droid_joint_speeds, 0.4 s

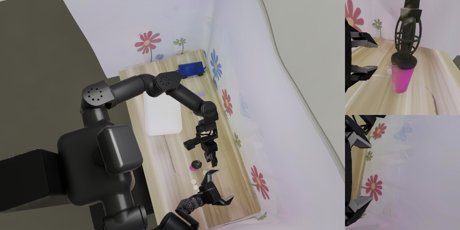R joints 7 -19 -18 -157 -58 73 -27, 419 -220 341, 93 16 -32, 15 -99 -3, 107. L joints -70 16 -100 -57 -22 -41 -13, 428 -111 99, -7 -79 -61, -18 62 -77, 47. Camera 190 -172 1430, 9 27 -96, 95 -32 0

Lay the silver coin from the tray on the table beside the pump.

[0.00, 0.00, 0.00, 0.00, 0.00, 0.00, 0.00, 0.00, 0.02, 0.01, 0.06, 0.00, -0.02, -0.02, -0.04, 0.53]
